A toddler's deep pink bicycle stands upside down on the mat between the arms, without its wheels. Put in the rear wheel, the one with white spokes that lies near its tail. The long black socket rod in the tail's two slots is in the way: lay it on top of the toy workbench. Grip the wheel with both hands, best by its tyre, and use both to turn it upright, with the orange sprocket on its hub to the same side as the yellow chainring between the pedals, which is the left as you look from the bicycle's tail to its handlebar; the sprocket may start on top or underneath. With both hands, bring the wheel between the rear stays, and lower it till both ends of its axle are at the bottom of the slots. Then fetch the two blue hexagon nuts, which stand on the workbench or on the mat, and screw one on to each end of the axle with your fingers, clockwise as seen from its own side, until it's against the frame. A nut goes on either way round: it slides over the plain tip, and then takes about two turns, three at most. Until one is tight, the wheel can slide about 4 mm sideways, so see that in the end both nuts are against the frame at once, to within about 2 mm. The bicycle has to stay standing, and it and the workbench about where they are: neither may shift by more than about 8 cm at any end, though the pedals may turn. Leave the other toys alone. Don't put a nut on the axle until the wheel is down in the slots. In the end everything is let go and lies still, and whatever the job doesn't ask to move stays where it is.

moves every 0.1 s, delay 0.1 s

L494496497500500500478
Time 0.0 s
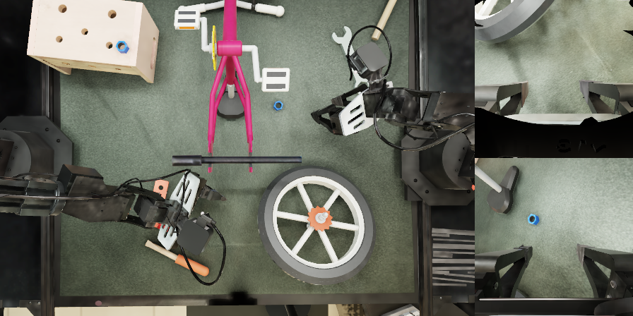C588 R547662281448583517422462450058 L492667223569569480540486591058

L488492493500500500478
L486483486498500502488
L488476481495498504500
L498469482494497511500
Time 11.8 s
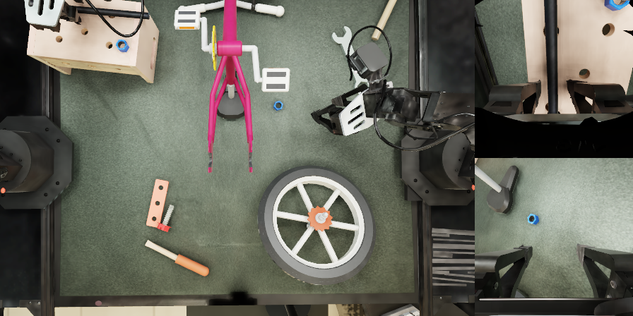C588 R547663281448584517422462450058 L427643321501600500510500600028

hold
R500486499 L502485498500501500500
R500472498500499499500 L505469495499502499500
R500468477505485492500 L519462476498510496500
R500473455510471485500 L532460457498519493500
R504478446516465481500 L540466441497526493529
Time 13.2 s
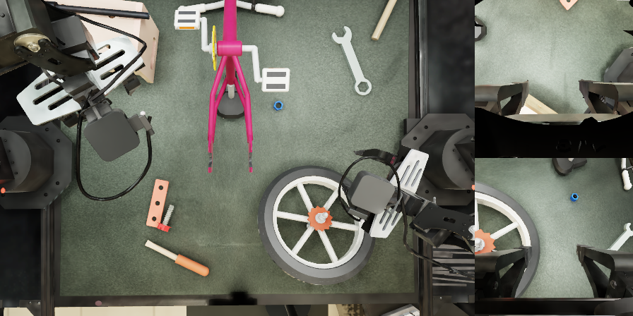C588 R555643248458583537472527408058 L453620272494599486585512551057

R494480450514483522500 L551493442502529504500
R499484443511481524500 L555500446500520501500
R503486439509479526500 L557504448498514499500
R509492437511476525500 L558510450496507498500
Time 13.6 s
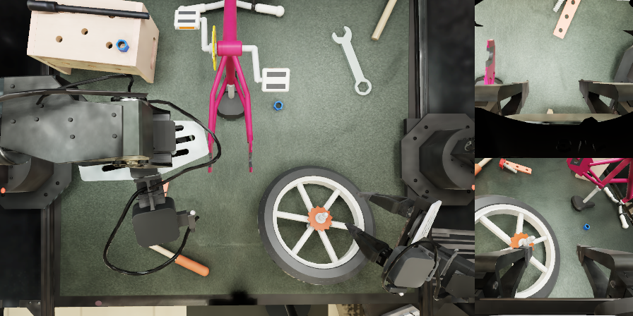C588 R553637229430562535482533407058 L471620253485598490596517521057

R513496436513475524500 L559513450494502497500
R515504442520475522500 L559518451492498497500
R516509447526476522500 L559521452490496496500
R514515458534480520500 L558525454488494496500
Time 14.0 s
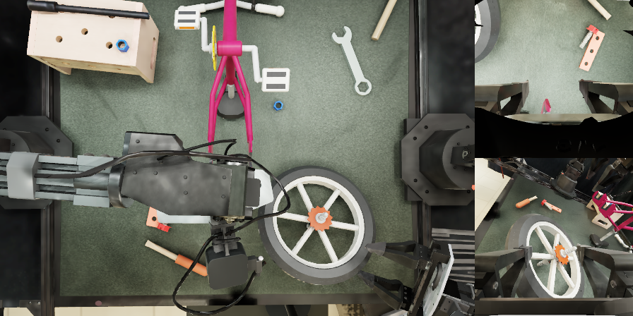C588 R558637206408535519500547412058 L492627237485598483597517518057

R512519466539483519500 L557527455487492495500
R508521474540488518500 L553529457487491495500
R505522479540490517500 L549530459487491496500
R494515491527494512500 L532526466490494496500
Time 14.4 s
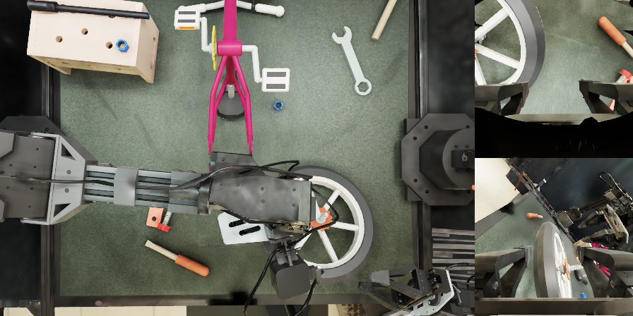C588 R562645195401507510501583444058 L512641225490594468595519526057

R484509500515496508500 L517523472494497497500
R485501503506499505500 L508507480497499496500
R491497505502500503500 L502499486
R498495503 L499493490
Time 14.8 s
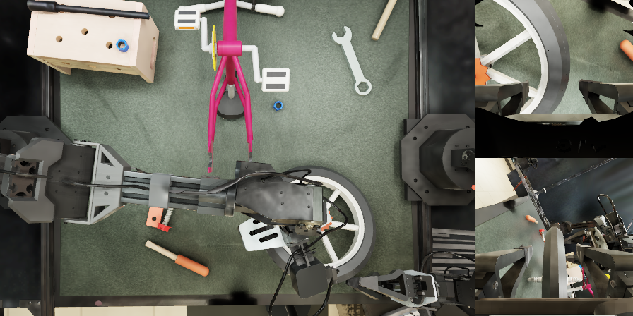C588 R558650193400498505496592461058 L518651218494592462594518529057

R500495502 L499491493
R500495503 L500489493
R500495503 L500488493
R500496502 L500488494
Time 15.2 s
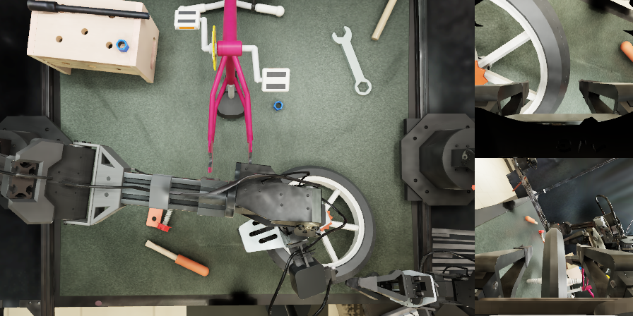C588 R558649193400497505496592461058 L518652217493592462594519529057

R500496501 L501489496
R500498501 L501490498
R500498501 L501493500
L501495501
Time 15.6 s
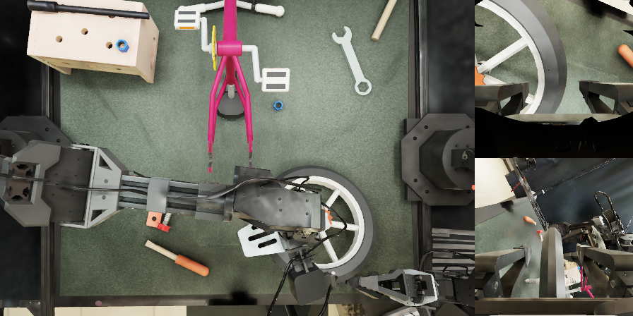C588 R558649194400496505495592462058 L518650216494592462594518529057

L501497501
hold
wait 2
R494501502 L500507497
R487502505 L499513493
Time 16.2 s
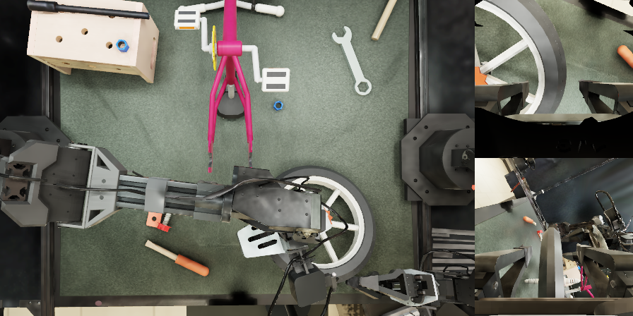C588 R558648194400496504495592461058 L518649216495592462594517529057

R480504510 L498520491500499501500
R477505511 L496525488
R479505510 L496524488
R481506508 L496524490
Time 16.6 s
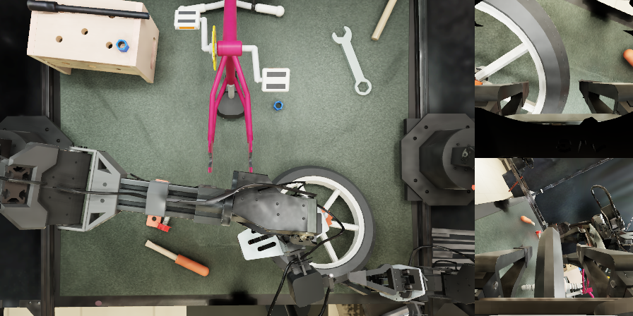C588 R552649196400496505494591460058 L518654213496592461594516530057

R489505505 L496518494
R495505502 L496513497
R499505501 L496512499
R500505501 L496511499
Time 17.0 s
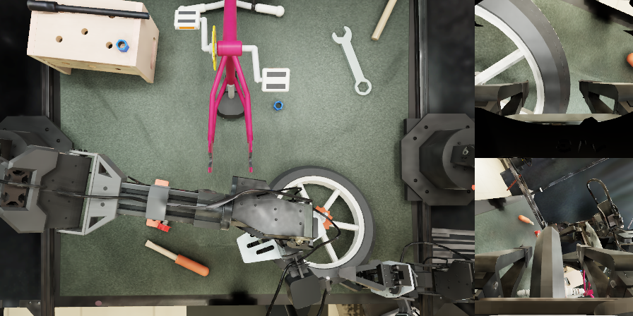C588 R548649198400496505494591460058 L518657212497592461594516530057

R500505501 L496511499
R500505500 L497509499
R500504500502499499460 L498507499500500502460
R500502501501499500460 L499506500500500502460
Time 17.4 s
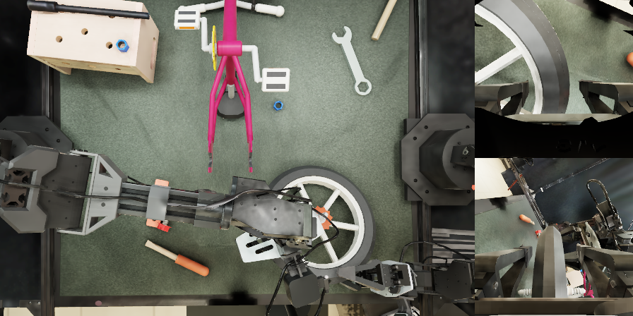C588 R548649198400496505495592460051 L518658211496592461594517530050

R500501501501500500460 L500503500500500501460
R499499501500501500467 L499503500500500501463
R499499501500501500466 L500502499500500500463
R499499501500501500466 L500502500500500501463
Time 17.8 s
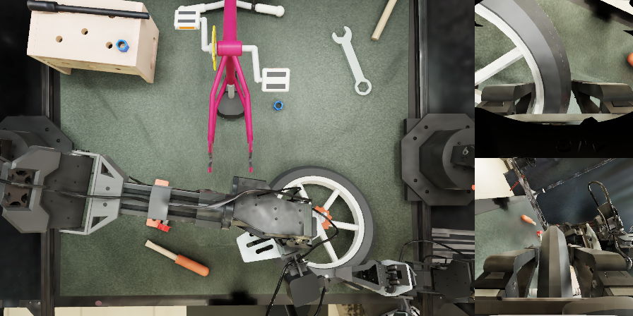C588 R548650197400497503496592461034 L518658211496592461594517531038

L500502500
L499502499
L499502500
hold
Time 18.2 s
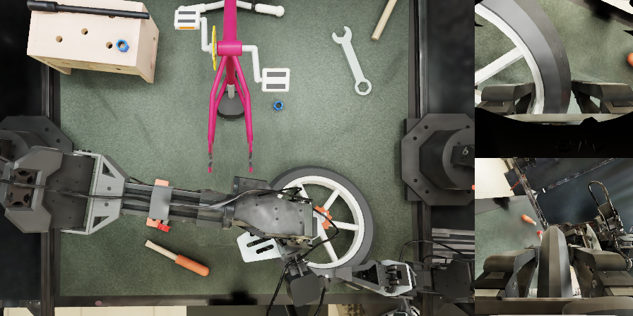C588 R548650197400497503496592462034 L518659211495592461594518531038

hold
R497490497 L496491496
R493480494 L493481491
R486463486501499499490 L486467484502499498490
R480451479503497498490 L480454476504497495490
R479452476506492494490 L479458471508494490490
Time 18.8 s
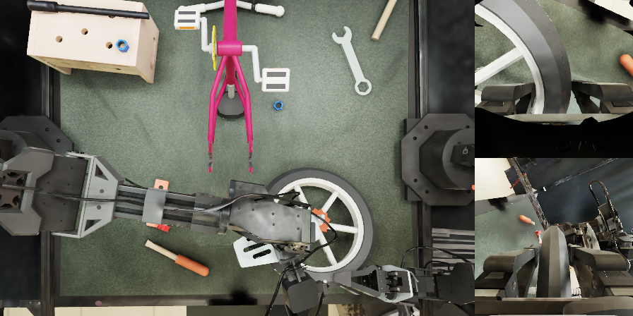C588 R545645196400500504499593464035 L515654209495593463593517532038

R480458478508489490490 L480465471510492486490
R483466481509488488490 L484476475511491483490
R484469483508488487490 L485481477510491482490
R485472485507488486490 L489484479509491480490
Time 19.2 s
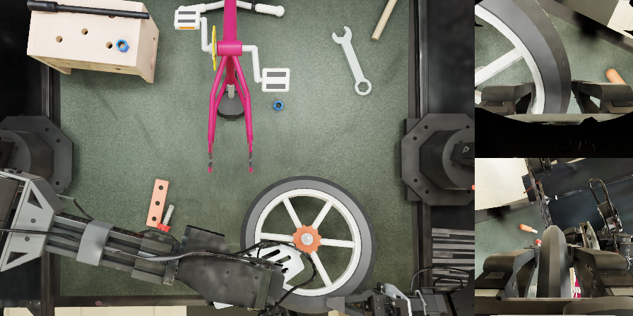C588 R539634190401516495516596477035 L509647202512596476590500544038

R485471485506488485490 L490485480508492479490
R485471486504488484490 L492486481506493478490
R485469487502488484490 L494485482505494478490
R486469487499488483490 L495485482503494478490
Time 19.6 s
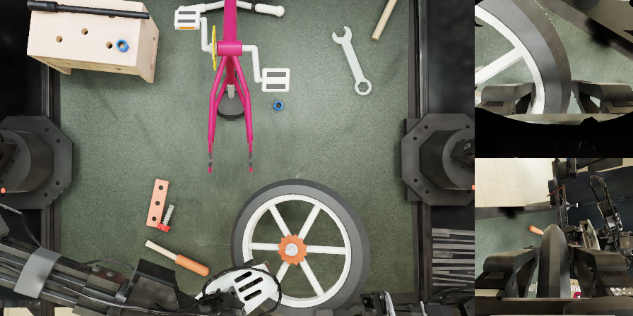C588 R535629189409539487540591491035 L506647197535593490580476555038

R485467487497489483490 L496484482502495477490
R485466488494490485490 L497483483500496478490
R486466488492491486490 L498481484499498478490
R486465489490492487490 L499480485497498479490
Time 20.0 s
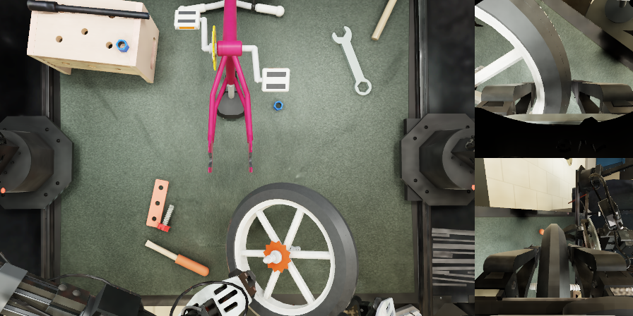C588 R530624188423560479561579499035 L506647194556583498565458563038

R485464489489493487490 L499478485497499479490
R484462490487493486490 L499476483495499479490
R483462491486494485490 L499476483494500478490
R481462492483494485490 L499475483493500478490
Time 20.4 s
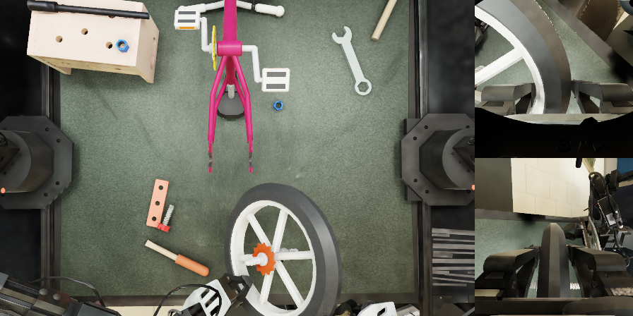C588 R525617190439573470577564500035 L506645192572569500548449572038

R480462493482494485490 L498473483492500478490
R480463495481495486490 L498471483491500479490
R481463496480495486490 L497470484491500479490
R480464499479495487490 L497469485490500480490
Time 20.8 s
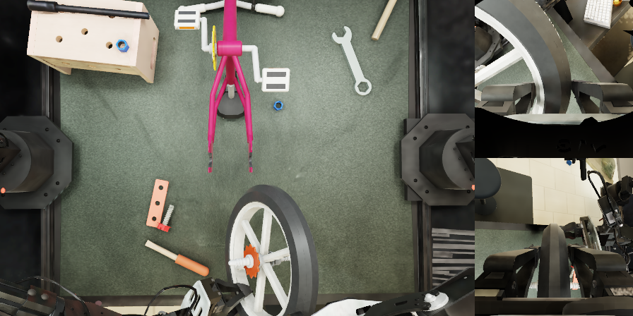C588 R519610192459579455589545497035 L507641188586551498530452582038

R480465500479495488490 L496467486489500481490
R481466503479495490490 L496466488488499482490
R481467505478495490490 L496466490488498482490
R481469508478495491490 L496466492487498483490
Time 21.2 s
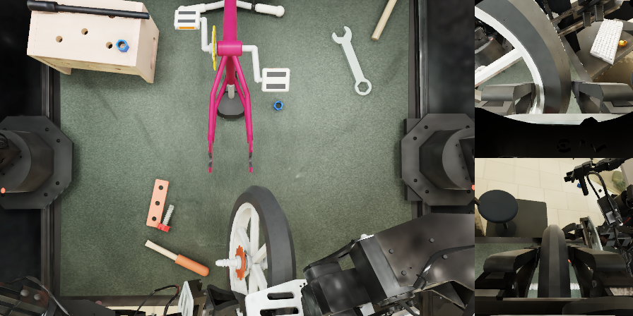C588 R514604195474575439596529495034 L506636186593536496518462591038

R481470510478495491490 L496466494486498483490
R480472513477495492490 L495465497485497484490
R481474515477495493490 L494466499485497485490
R481476519477495493490 L494466504484496485490
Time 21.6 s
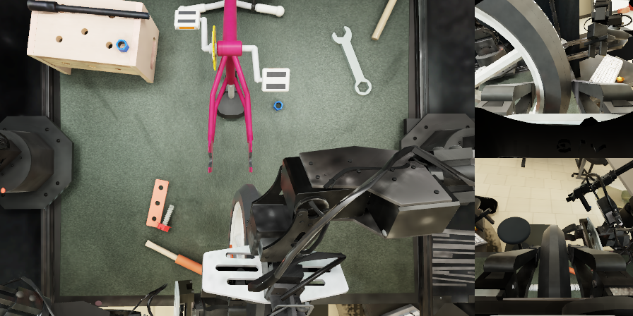C588 R507598201491559420599510497034 L506628184598518498506482598038

R481478523477495493490 L494468508484496486490
R484483535480496496490 L494473523486496488490
R488489545484497498490 L495479536489497491490
R493489550489498500490 L497485546494498493490
